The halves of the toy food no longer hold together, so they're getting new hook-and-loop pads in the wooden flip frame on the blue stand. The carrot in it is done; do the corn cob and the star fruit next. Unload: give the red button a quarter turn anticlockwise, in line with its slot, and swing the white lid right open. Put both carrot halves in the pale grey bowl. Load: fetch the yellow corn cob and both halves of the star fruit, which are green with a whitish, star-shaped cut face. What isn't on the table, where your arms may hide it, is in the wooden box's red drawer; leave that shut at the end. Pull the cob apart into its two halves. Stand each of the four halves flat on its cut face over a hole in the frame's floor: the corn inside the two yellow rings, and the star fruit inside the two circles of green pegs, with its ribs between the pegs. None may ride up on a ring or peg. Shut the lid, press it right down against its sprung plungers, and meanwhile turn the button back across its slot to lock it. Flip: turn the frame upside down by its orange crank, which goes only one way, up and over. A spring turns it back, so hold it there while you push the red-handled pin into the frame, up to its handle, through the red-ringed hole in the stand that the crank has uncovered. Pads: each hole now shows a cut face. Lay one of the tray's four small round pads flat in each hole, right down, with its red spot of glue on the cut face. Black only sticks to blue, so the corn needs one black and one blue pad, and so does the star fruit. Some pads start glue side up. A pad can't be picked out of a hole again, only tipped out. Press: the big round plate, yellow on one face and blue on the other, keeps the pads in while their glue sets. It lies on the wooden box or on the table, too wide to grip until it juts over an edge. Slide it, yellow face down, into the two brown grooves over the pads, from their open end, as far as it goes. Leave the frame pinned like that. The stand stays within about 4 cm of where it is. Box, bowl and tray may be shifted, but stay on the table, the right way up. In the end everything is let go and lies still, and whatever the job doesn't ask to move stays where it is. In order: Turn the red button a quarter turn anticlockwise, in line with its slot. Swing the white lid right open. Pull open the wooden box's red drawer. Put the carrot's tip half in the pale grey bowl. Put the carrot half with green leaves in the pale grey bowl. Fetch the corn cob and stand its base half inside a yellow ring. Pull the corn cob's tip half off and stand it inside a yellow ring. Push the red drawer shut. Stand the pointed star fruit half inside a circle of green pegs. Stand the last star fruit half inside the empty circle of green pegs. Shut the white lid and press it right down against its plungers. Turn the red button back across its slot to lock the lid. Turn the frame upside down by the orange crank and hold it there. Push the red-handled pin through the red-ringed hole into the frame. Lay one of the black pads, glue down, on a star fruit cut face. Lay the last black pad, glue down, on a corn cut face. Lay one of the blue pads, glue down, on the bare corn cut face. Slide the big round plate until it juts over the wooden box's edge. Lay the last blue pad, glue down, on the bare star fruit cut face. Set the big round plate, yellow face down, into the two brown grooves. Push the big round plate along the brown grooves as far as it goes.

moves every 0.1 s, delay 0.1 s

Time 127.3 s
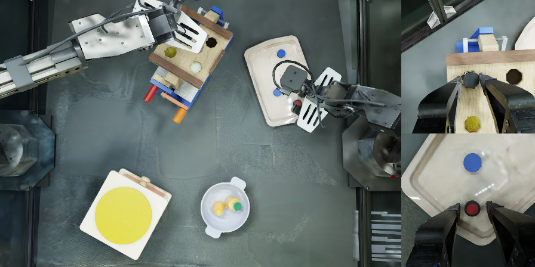C586 R566711284477596515550499586033 L497676322529586542586496449021

R504503497 L500506500
R504503497 L499506499
R503502497 L499505499
R502502498 L500504500500500501514
